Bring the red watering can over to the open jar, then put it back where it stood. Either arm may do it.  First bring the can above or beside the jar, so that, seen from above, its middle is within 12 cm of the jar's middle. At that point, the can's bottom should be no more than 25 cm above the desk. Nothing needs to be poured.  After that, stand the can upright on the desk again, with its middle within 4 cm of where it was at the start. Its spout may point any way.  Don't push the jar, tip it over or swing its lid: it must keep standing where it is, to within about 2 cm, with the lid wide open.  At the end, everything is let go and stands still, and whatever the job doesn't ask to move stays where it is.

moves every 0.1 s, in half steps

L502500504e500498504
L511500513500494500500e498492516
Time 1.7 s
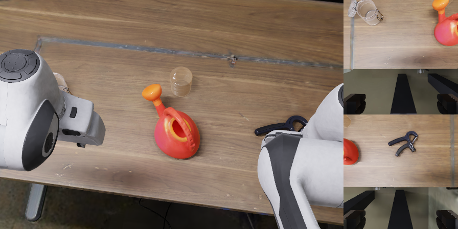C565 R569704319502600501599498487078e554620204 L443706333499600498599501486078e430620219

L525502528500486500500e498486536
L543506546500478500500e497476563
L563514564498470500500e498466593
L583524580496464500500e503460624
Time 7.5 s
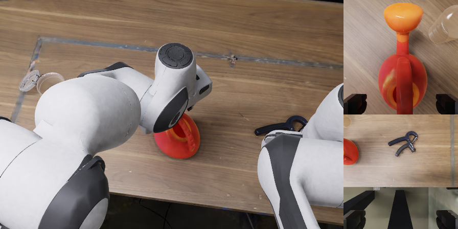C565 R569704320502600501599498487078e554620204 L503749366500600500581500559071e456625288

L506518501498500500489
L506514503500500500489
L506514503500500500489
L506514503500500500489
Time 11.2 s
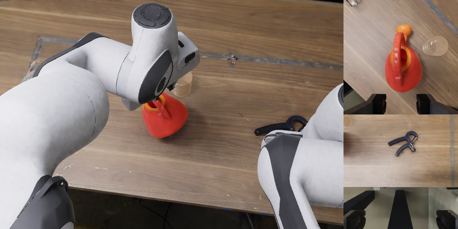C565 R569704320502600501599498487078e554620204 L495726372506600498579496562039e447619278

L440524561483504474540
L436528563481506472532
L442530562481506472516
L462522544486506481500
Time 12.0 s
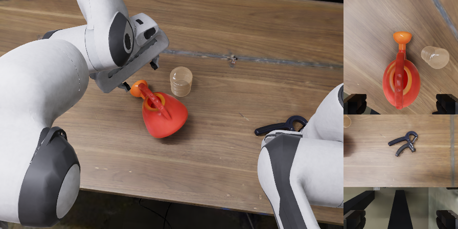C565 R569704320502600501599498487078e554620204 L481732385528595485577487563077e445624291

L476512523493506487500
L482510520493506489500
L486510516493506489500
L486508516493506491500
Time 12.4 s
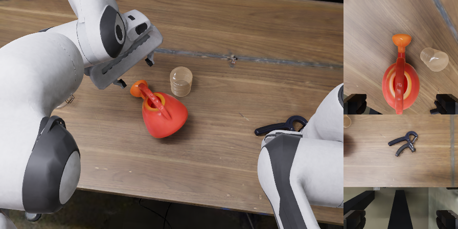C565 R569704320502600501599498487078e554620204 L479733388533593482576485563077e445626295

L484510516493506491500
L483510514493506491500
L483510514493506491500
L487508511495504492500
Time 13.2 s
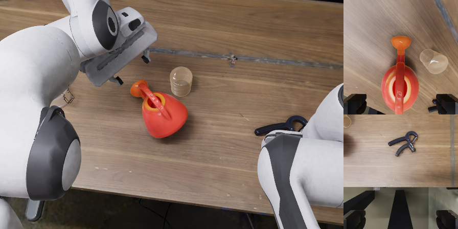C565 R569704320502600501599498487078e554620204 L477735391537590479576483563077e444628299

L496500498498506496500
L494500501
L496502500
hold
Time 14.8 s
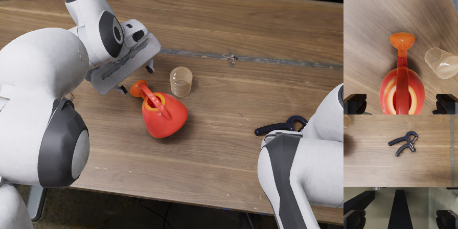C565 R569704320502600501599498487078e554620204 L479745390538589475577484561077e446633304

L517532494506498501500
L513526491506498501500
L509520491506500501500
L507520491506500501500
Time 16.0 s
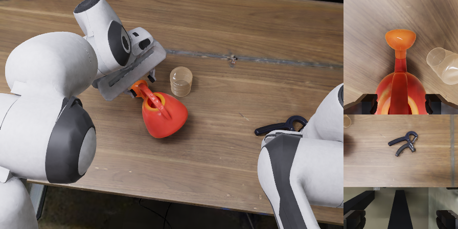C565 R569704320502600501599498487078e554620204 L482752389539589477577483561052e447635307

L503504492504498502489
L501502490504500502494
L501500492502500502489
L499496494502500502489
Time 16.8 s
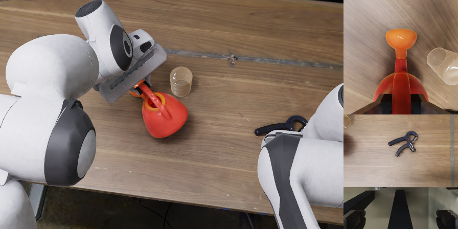C565 R569704320502600501599498487078e554620204 L482753388538590479577482561017e447635306

L498498498500500500491
L500500500500500500494
L500500502500500500494
L500500502500500500494
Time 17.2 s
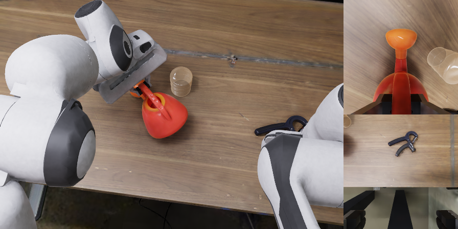C565 R569704320502600501599498487078e554620204 L482753388538590479577482561017e447634305

L500500502500500500504
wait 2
L498478502507500507500
L498456504512500515500
L494430503518500522500
L487412495519498528500
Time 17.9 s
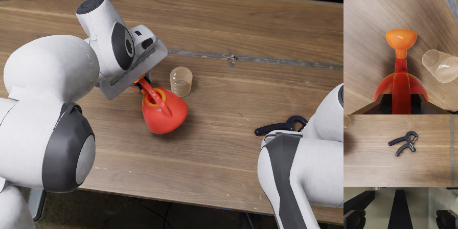C565 R569704320502600501599498487078e554620204 L483748390534593484578481560017e448632302

L475402491519496532500
L465402490519496532500
L449410489521496532500
L437420493521496532500
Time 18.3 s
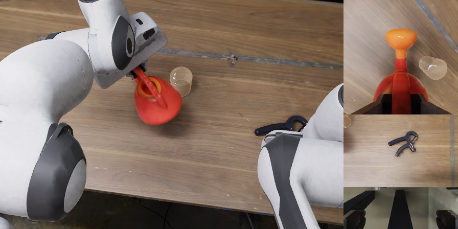C565 R569704320502600501599498487078e554620204 L479733390522597495580485559017e447625292

L425434492521496530500
L417444493521494530500
L409458495521494530500
L407468496521494530500
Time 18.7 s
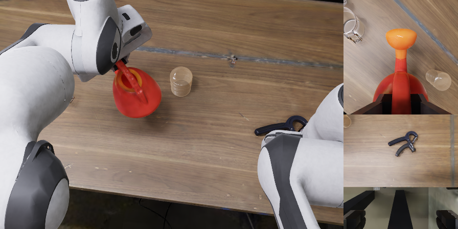C565 R569704320502600501599498487078e554620204 L467724390509599506581489558017e443620283

L405478496521496530500
L405484496523496530500
L403490496523496530500
L405494498523496528500
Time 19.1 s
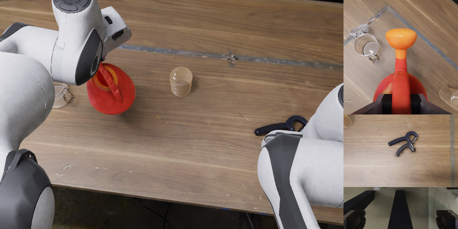C565 R569704320502600501599498487078e554620204 L454722391497599515581493558017e440618279

L431496497516496520500
L437496497514496519500
L442496500514496519500
L442496502516496518500
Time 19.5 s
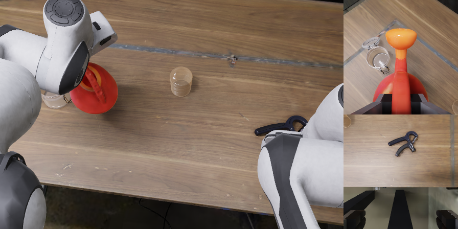C565 R569704320502600501599498487078e554620204 L444722390488597522581496558017e438617277

L452496501514496515500
L458496500511496513500
L464496500509498513500
L466494502509498511500
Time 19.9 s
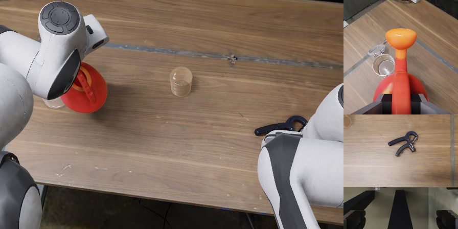C565 R569704320502600501599498487078e554620204 L438722391482595527581498558017e436617276

L468494501509498511500
L468494501509498509500
L470496501509496509500
L470496501509496509500
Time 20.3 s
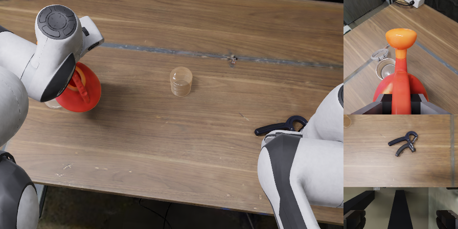C565 R569704320502600501599498487078e554620204 L435722391480593530581499558017e436617276

L474496501509496509500
L480496502507498507500
L486494501507498505500
L490494501505498506500
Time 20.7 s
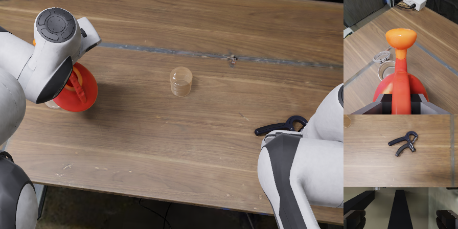C565 R569704320502600501599498487078e554620204 L433722391478593531581500559017e435617276

L490494501505498506500
L490494501505498506500
L492496501
L494498501
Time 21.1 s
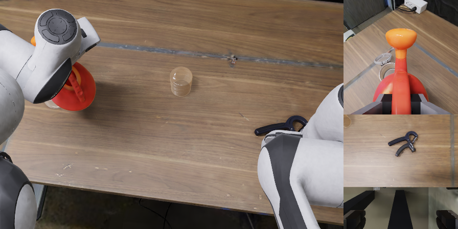C565 R569704320502600501599498487078e554620204 L432722391476591532581500559017e435617275

hold
hold
hold
hold
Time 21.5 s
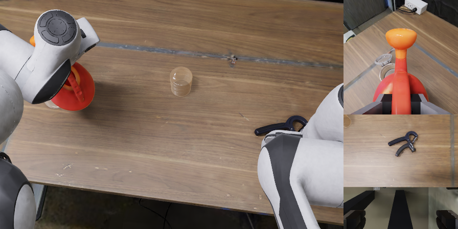C565 R569704320502600501599498487078e554620204 L432722391475591533580500559017e435617275

hold
L523500494
L547500485
L572500476
L589498470
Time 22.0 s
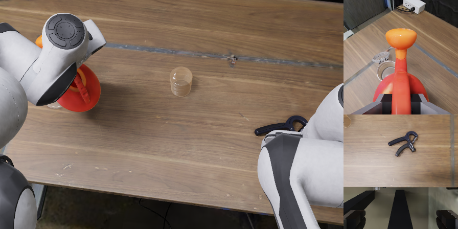C565 R569704320502600501599498487078e554620204 L437722389476591534581499559017e436616274

L595498466
L593496464
L589496465
L587496465
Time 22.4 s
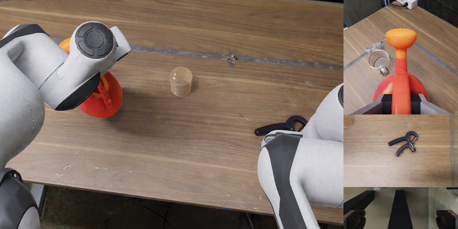C565 R569704320502600501599498487078e554620204 L451722385477591534581498559017e437616272

L585496465
L585496467
L585496467
L587496467
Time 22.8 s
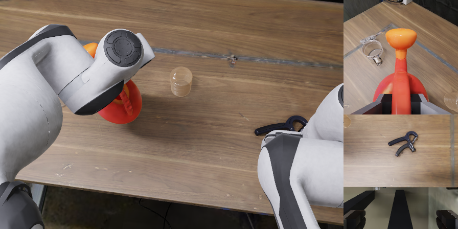C565 R569704320502600501599498487078e554620204 L463722381477591534581498559017e439616271

L587496467
L587496469
L587498471
L588500475
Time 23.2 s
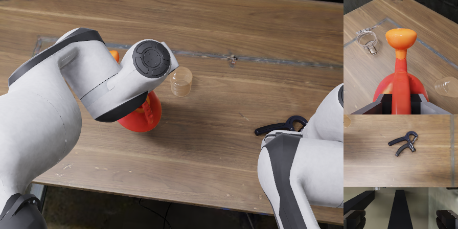C565 R569704320502600501599498487078e554620204 L477723375478591534581498559017e441615270

L588508477
L588516481
L587530483
L585544487496498504500
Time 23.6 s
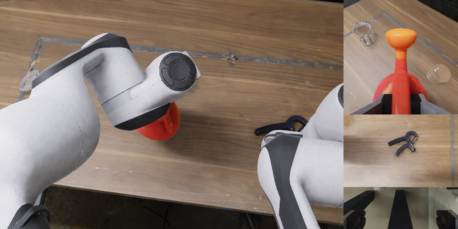C565 R569704320502600501599498487078e554620204 L489724370478591535581497558017e444616270

L580562494496498504500
L574574498497498506500
L565586503496498504500
L559594506
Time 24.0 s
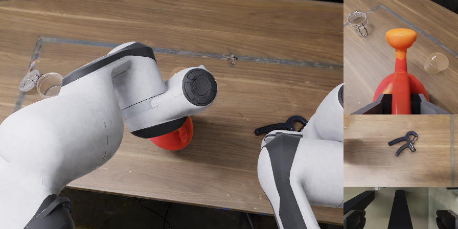C565 R569704320502600501599498487078e554620204 L497732366477591534581498559017e449618275

L543574512
L536570514
L530564515
L528560515
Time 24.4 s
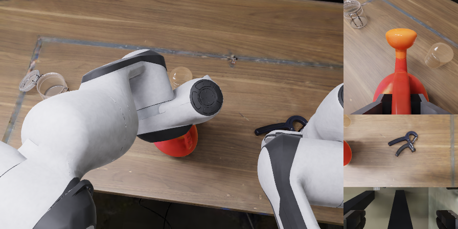C565 R569704320502600501599498487078e554620204 L500742366477592533581499559017e454621281

L526558513
L522552514
L520546516
L518540518
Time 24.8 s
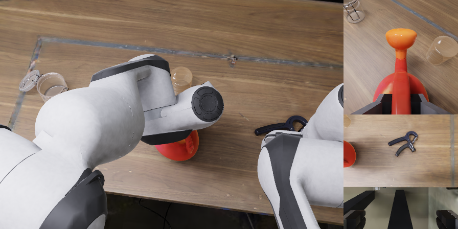C565 R569704320502600501599498487078e554620204 L501748365477592533581499559017e456623284

L518532518
L516532518
L516532516
L516532516
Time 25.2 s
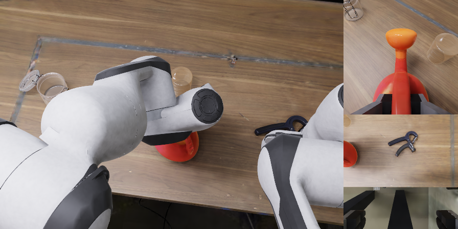C565 R569704320502600501599498487078e554620204 L501750366477592533581499559017e457624285

L516530516
L516526516
L516520516
L516516516
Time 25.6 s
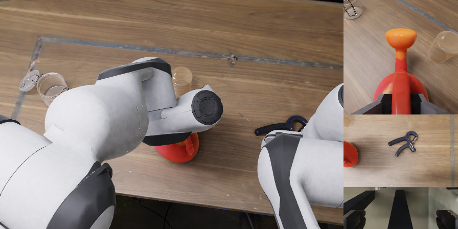C565 R569704320502600501599498487078e554620204 L501752366477592533580499559017e458625287

L516516514
L516516514
L513516513
L509516509
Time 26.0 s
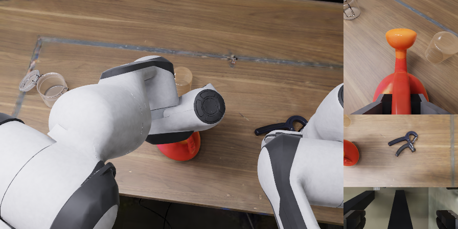C565 R569704320502600501599498487078e554620204 L503752367477591533581499559017e459625287

L505514506
L502514502
L502514500
L500514498
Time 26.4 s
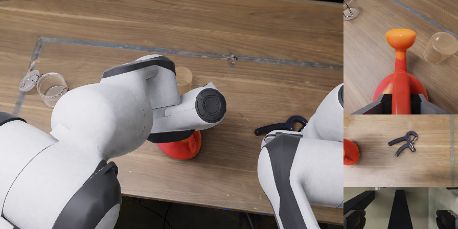C565 R569704320502600501599498487078e554620204 L503752368477591534581498559017e460626288

L500514498498498502540
L500514498498498502540
L500512498498500502540
L500504500498500502529
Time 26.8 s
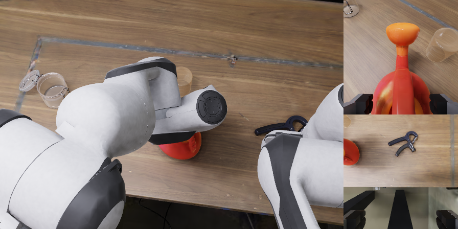C565 R569704320502600501599498487078e554620204 L503755367476592533581500559066e461627289

L500494502500500502516
L498488502500500500507
L496490498
L496492496
L496492496
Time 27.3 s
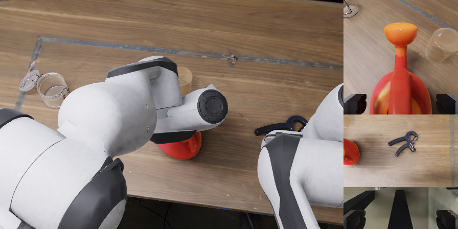C565 R569704320502600501599498487078e554620204 L504755368476591533580500559077e461627289

L503464486
L512436477
L520406464
L527386451
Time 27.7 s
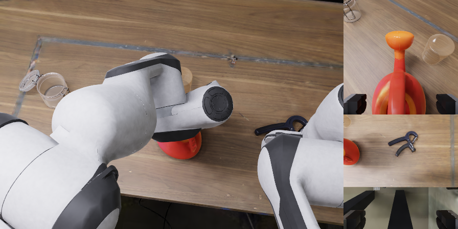C565 R569704320502600501599498487078e554620204 L506748367475591534580500560077e459625285

L525390447
L516402446
L503440455494502499500
L494472464494502499500
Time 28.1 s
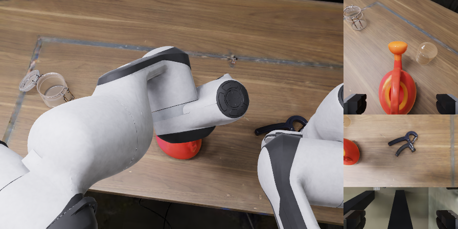C565 R569704320502600501599498487078e554620204 L510733363475590536580499560077e455620277

L491496473492502499500
L492508479492502499500
L494508481492502499500
L494506483492502499500
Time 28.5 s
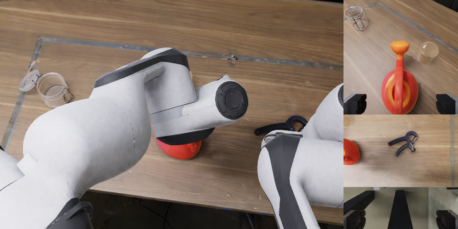C565 R569704320502600501599498487078e554620204 L509733362475591534580500560077e454619276

L497502486494502499500
L497500490
L499496494
L498494496
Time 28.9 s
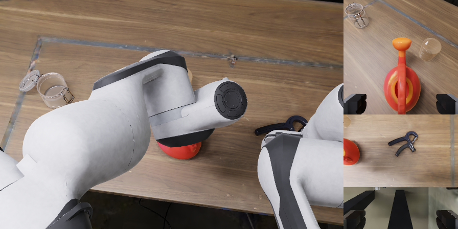C565 R569704320502600501599498487078e554620204 L509734360475591532581501559077e454619276

L498496500
hold
hold
hold
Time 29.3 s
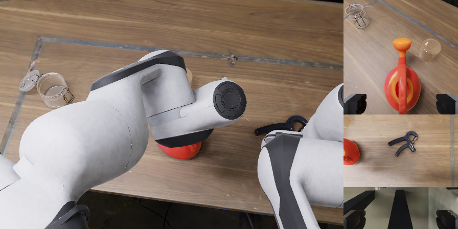C565 R569704320502600501599498487078e554620204 L509733360475591532581501559077e453619275

hold
hold
hold
hold
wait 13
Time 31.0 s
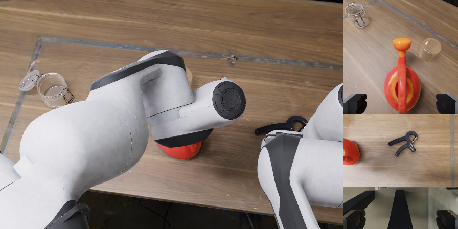C565 R569704320502600501599498487078e554620204 L509733360476591532581501559077e453619275

hold
hold
hold
hold
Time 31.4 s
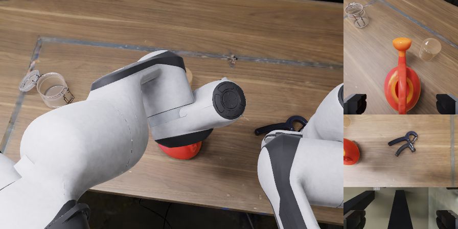C565 R569704320502600501599498487078e554620204 L509733360476591532581501559077e453619275

done
